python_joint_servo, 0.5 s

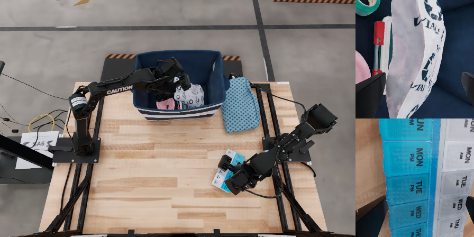R joints 36 87 45 -40 16 -27, -113 -221 42, 14 27 -95, 46 83 30, 78. L joints 27 111 96 -38 -1 -74, 233 6 173, 29 -52 -81, 10 -82 56, 74. Camera -303 13 1024, 42 0 -91, 0 -100 -1
right.servo_j([0.632, 1.520, 0.788, -0.695, 0.274, -0.467])
right.gripper.move(0.078)
left.servo_j([0.469, 1.938, 1.667, -0.659, -0.017, -1.286])
left.gripper.move(0.074)

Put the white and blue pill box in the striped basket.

right.servo_j([0.634, 1.528, 0.776, -0.674, 0.275, -0.467])
right.gripper.move(0.079)
